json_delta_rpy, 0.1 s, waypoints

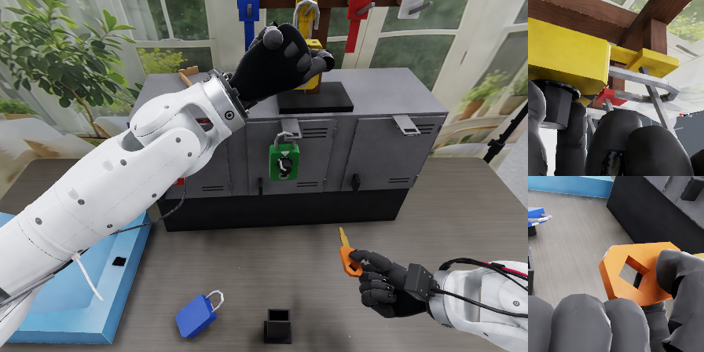R 390 -171 196, 69 70 20, 7 -33 94, 5, tips -24 -146 194, -15 -148 187, -16 -120 109, -5 -119 103, 9 -115 89. L 561 -76 489, 85 -35 -39, 5 -68 73, 20, tips -29 158 176, -16 173 172, -9 140 101, 4 137 77, 16 137 66. Camera 78 -9 697, 73 0 -69, 0 -100 0

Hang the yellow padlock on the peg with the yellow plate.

{"right": {"position": {"x": 0.1, "y": 0.7, "z": 0.3}, "rotation": {"roll": 0.4, "pitch": 0.6, "yaw": 0.0}, "grip": 0.00, "thumb": {"thumb_x": -0.9, "thumb_y": -0.6, "thumb_z": -0.1}, "index": {"index_x": -0.1, "index_y": -0.3, "index_z": 0.2}, "little": {"little_x": 0.0, "little_y": 0.0, "little_z": 0.1}}, "left": {"position": {"x": 1.9, "y": 0.0, "z": -7.8}, "rotation": {"roll": 0.2, "pitch": 0.1, "yaw": 0.1}, "grip": 0.00, "thumb": {"thumb_x": -0.6, "thumb_y": 0.4, "thumb_z": -0.2}, "index": {"index_x": -0.4, "index_y": 0.8, "index_z": 0.4}, "little": {"little_x": 0.0, "little_y": 0.0, "little_z": -0.1}}}
